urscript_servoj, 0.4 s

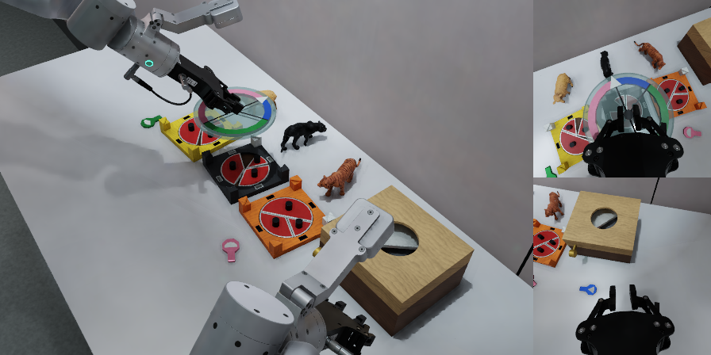R joints 68 83 -81 -118 98 31 -23, 474 -304 152, 68 18 -71, 25 -97 0, 21. L joints -93 42 105 -96 -118 24 39, 579 105 167, 66 -23 -71, -33 -95 0, 14. Camera 203 -529 717, 41 58 -70, 82 -57 0
servoj([1.1913, 1.4503, -1.4193, -2.0510, 1.7125, 0.5380, -0.4058]) # right
rq_move(180) # right
servoj([-1.6234, 0.7378, 1.8260, -1.6768, -2.0616, 0.4188, 0.6750]) # left
rq_move(205) # left

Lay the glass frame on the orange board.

rq_move(175) # right
servoj([-1.6479, 0.6702, 1.8544, -1.5518, -1.8560, 0.5274, 0.2980]) # left
rq_move(255) # left
